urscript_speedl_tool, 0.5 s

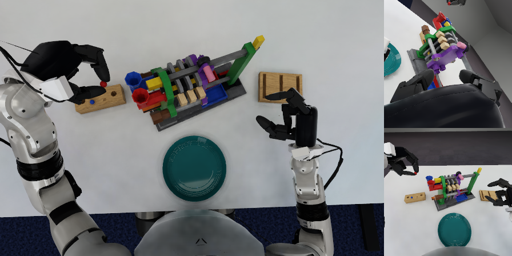R 167 508 150, -89 20 42, 19 -68 71, 43, tips -14 54 126, -15 106 124, -48 41 56. L -166 430 172, 51 86 -6, 33 -13 93, 10, tips 6 68 121, 8 85 127, 47 35 55. Camera 692, 1 98 20, 100 -1 0

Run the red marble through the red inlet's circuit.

speedl(in_tool([0.000, -0.001, 0.000, 0.00, -0.01, 0.00]), a=5) # right
rq_move(120) # right
set_thumb([0.000, 0.000, 0.000]) # right
set_index([0.000, 0.000, 0.000]) # right
set_middle([0.000, 0.000, 0.000]) # right
speedl(in_tool([-0.074, 0.027, 0.053, 0.26, -0.10, -0.06]), a=5) # left
rq_move(255) # left
set_thumb([0.000, 0.000, 0.000]) # left
set_index([0.000, 0.000, 0.000]) # left
set_middle([0.000, 0.000, 0.000]) # left
